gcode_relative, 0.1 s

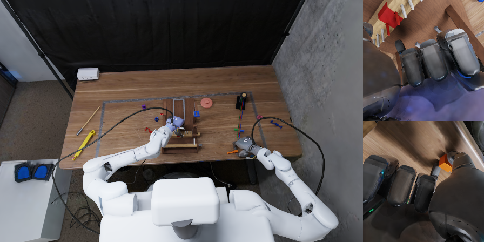R 375 -347 10, 1 -1 -100, -99 -14 -1, 19, tips -58 -152 234, -56 -178 235, -27 -148 136, -6 -149 133, 15 -156 127. L 493 -17 71, -5 -10 -99, 100 -8 -4, 41, tips -57 147 230, -56 197 230, -23 156 128, -5 159 123, 14 165 116. Camera -113 17 1304, 48 -2 -87, -4 -100 0

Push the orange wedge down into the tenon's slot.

T1 G91 G1 X-0.5 Y0.1 Z-0.2 A0.0 B0.0 C0.0 S0.0
T1 M100 (thumb) 2.3 -3.7 -1.5
T1 M100 (index) 1.5 4.0 -1.3
T2 G91 G1 X0.0 Y0.0 Z0.0 A0.0 B0.0 C0.0 S43.3
